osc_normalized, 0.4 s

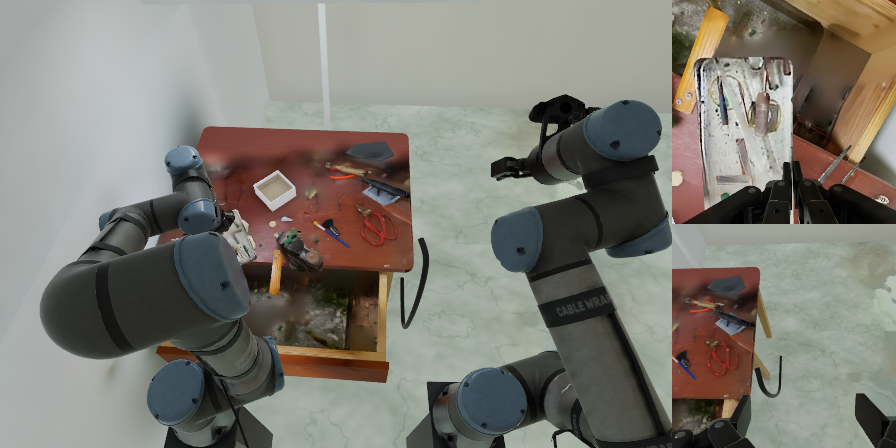R 374 -368 439, 50 0 -87, -2 -100 -2, 88. L 428 336 105, -2 1 -100, -43 90 2, 5. Camera -171 -31 1068, 56 3 -83, 3 -100 -2

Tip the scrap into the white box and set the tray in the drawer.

[0.000, 0.000, 0.000, 0.000, 0.000, 0.000, -1.00, 0.634, 0.049, -0.057, -0.027, -0.008, 0.535, 1.00]
